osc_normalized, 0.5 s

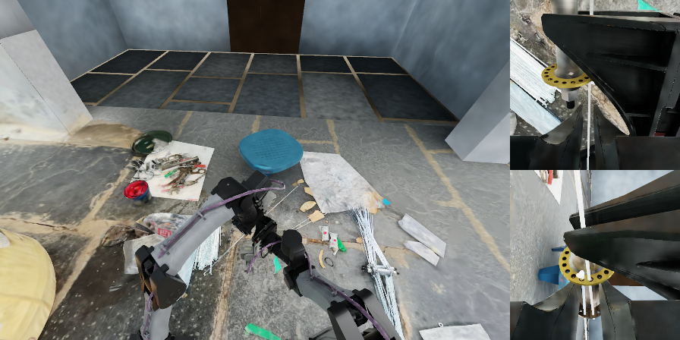R 363 -43 219, 65 76 -5, 5 2 100, 17. L 302 -11 229, 24 -17 -96, -64 -77 -3, 10. Camera -44 -53 876, 70 2 -71, 3 -100 0

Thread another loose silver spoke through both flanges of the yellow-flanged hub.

[0.000, 0.000, 0.000, 0.000, 0.000, 0.000, 1.00, -0.311, 0.258, -0.014, -0.004, 0.014, 0.011, 0.78]
